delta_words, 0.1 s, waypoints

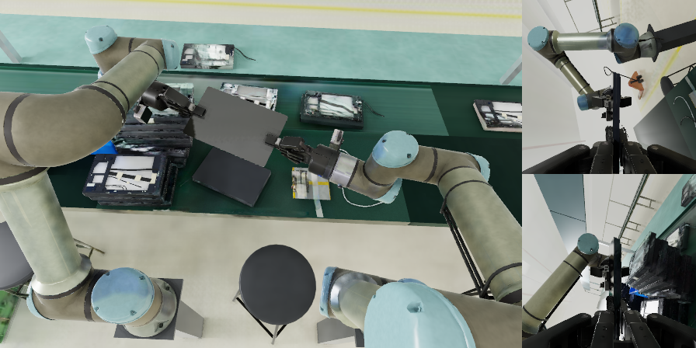R 43 610 474, -90 0 44, 13 96 27, 8. L -150 607 566, 90 0 -44, 13 96 27, 8. Camera 927, 2 85 52, 100 -2 0

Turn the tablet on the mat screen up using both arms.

R up 1 tipnear 16 tipleft 8 close 7 L up 1 tipnear 16 tipleft 8 close 7
